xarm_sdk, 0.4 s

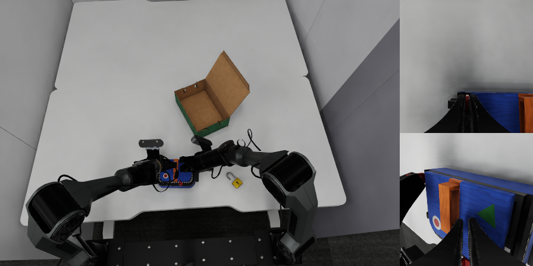R 270 13 59, 4 70 -72, -3 -72 -70, 3. L 300 103 63, 47 -3 -88, -6 -100 0, 3. Camera -21 -36 939, 44 -2 -90, -5 -100 -1
right.set_servo_cartesian([269.8, 13.1, 59.3, -135.8, -0.5, -2.7])
right.set_gripper_position(28)
left.set_servo_cartesian([300.1, 103.3, 63.0, -179.8, -27.9, -3.8])
left.set_gripper_position(27)

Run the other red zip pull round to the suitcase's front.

right.set_servo_cartesian([264.4, -1.3, 33.6, -139.5, 0.7, -3.0])
right.set_gripper_position(30)
left.set_servo_cartesian([256.6, 106.3, 54.9, -178.9, -26.5, -4.9])
left.set_gripper_position(0)
